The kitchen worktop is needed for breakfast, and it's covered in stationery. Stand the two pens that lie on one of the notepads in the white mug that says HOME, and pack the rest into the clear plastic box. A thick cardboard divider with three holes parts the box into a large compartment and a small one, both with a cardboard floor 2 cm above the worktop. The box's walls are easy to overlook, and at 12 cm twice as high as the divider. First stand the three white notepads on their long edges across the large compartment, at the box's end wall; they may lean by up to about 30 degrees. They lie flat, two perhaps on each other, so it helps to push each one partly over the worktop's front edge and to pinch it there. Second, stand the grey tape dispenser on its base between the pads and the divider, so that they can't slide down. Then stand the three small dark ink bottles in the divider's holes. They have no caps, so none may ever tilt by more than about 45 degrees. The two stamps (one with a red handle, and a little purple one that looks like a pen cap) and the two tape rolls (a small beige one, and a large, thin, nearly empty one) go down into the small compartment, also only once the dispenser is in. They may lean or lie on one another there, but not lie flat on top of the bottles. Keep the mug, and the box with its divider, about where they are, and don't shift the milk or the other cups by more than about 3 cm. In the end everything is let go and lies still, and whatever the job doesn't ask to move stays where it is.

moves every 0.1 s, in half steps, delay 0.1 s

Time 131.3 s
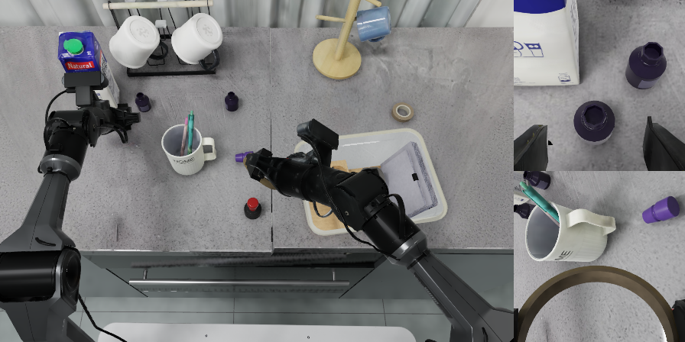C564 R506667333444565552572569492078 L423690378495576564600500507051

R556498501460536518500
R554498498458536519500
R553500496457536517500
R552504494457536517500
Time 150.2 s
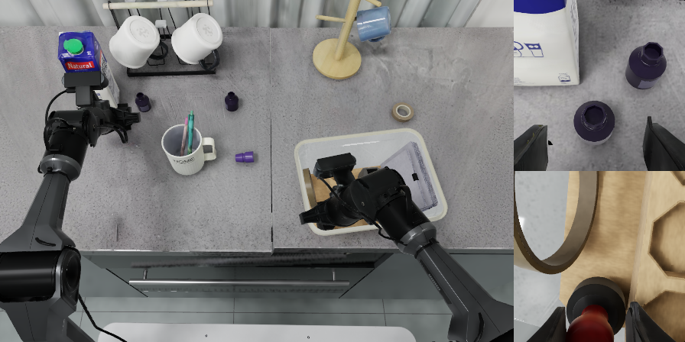C564 R539697320485597518596510526031 L423690378496576564600500507051

R501490502
R504458500507498505500
R509428500513498507500
R511394499525498511500
R513378495532498516500
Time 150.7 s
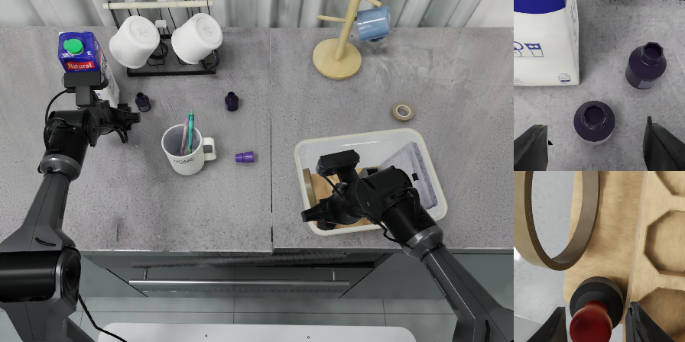C564 R539691321483596522596511527031 L423690378496576564600500507051

R497398506530482513500
R480424518524468507500
R463458537518456499500
R455478546513450495500
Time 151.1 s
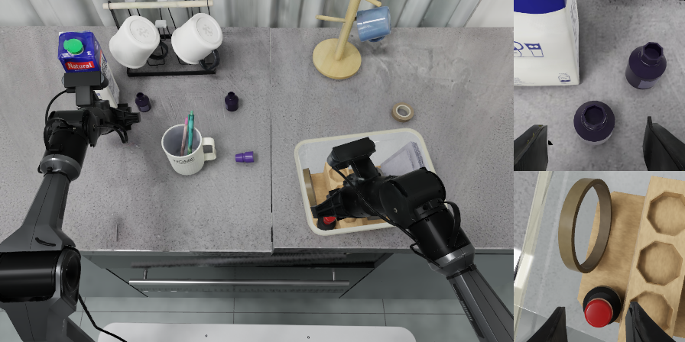C564 R538676322475590535591510539031 L423690378496576564600500507051

R448490559512450493505
R442492564513448495505
R440486568516450496505
R437482567520450498500
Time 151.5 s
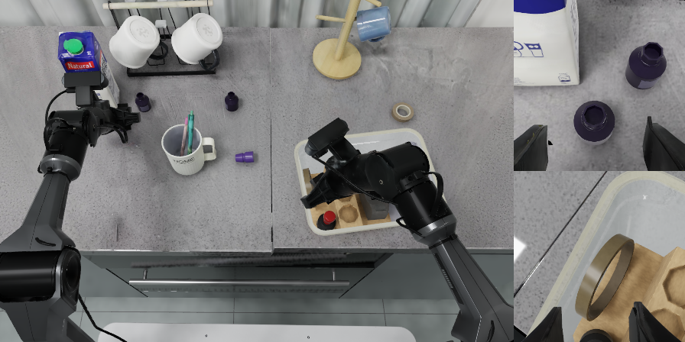C564 R531675332469589533577503563035 L423690378496576564600500507051

R454482544514466501500
R451480543517464502500
R446474551520460503500
R455474539518468504500
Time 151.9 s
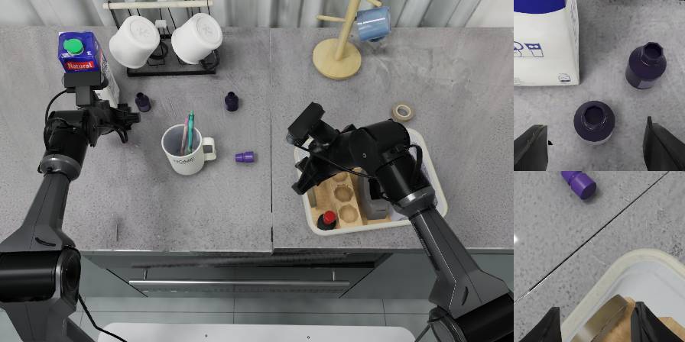C564 R524675341465588533562496578037 L423690378496576564600500507051

R451478539518466504500
R444478543520462503500
R437484551524454502505
R433492549525450500505
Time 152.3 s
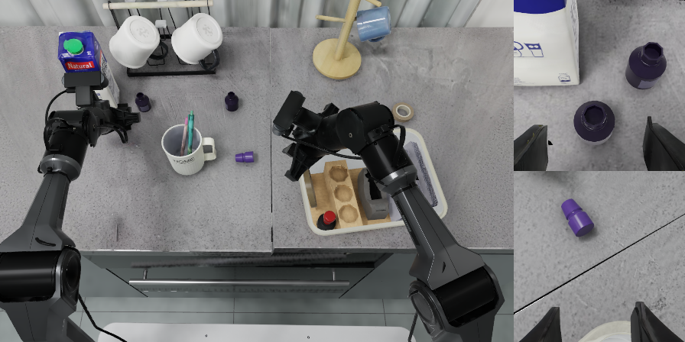C564 R517675350460586533546488588038 L423690378496576564600500507051

R437508542522448499505
R436518538522448499500
R445532524516454500500
R454534512510462501500
